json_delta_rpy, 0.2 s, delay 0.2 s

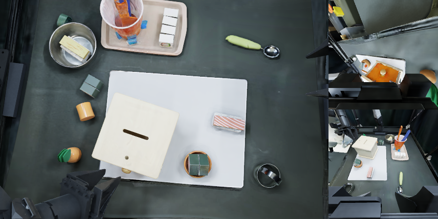R 39 -273 178, 0 76 -65, 100 1 0, 74. L -193 123 109, 16 -52 -84, 24 84 -48, 42. Camera -118 4 705, 13 2 -99, 7 -100 -1

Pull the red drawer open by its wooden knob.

{"left": {"position": {"x": 1.6, "y": -7.3, "z": -12.0}, "grip": 0.59}}
